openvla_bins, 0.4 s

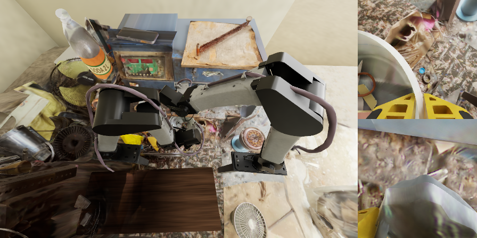R 25 -82 621, 7 -25 96, 99 -7 -9, 71. L 68 89 680, 43 -5 90, 59 77 -24, 6. Camera 586, -4 -43 -90

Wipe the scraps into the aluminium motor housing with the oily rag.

129 120 126 129 127 128 158 128 128 128 128 128 128 0
